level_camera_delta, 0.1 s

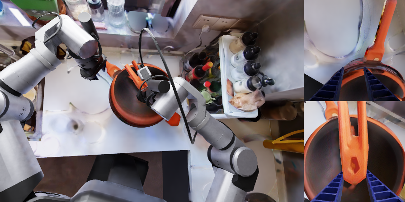R 102 707 148, -18 93 32, 86 -1 51, 44. L -106 734 218, 9 99 -7, 56 1 83, 46. Camera 910, 18 97 13, 98 -18 0

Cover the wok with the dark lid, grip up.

R499506499500500500456 L500500500500500500499
